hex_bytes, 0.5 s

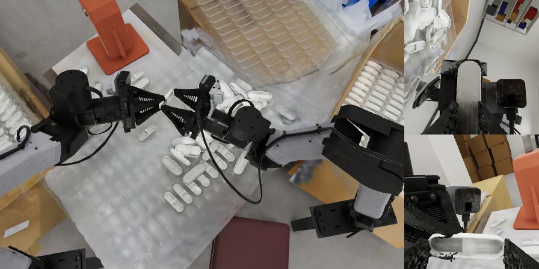R -69 635 309, -90 -9 43, 37 38 85, 62. L -96 631 304, 94 21 27, 10 -92 38, 18. Camera 830, 0 94 34, 100 0 0

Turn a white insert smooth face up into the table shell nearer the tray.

80C80B7978097C77DA2A38457F47AE82A81781FDA2
